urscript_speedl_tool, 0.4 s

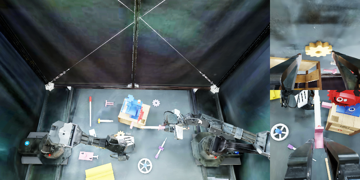R 183 1013 290, -71 71 1, 1 0 100, 15. L -48 1210 297, -5 87 50, -99 1 -12, 59. Camera 1231, 3 89 45, 100 -3 0

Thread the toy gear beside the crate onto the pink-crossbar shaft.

speedl(in_tool([0.000, 0.000, 0.000, 0.00, 0.00, 0.00]), a=5) # right
rq_move(255) # right
speedl(in_tool([0.000, -0.001, 0.001, 0.00, 0.00, 0.01]), a=5) # left
rq_move(0) # left
